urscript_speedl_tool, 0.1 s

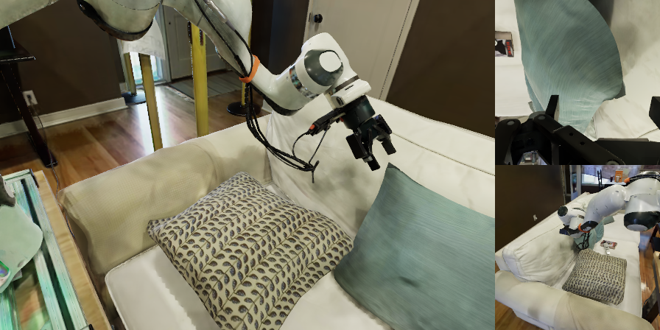R 357 361 566, 55 69 -47, 70 -7 71, 89. Camera 848, 3 56 83, 100 -5 0

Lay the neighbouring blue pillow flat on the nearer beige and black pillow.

speedl(in_tool([0.000, -0.008, 0.096, 0.00, 0.00, 0.00]), a=5)
rq_move(0)
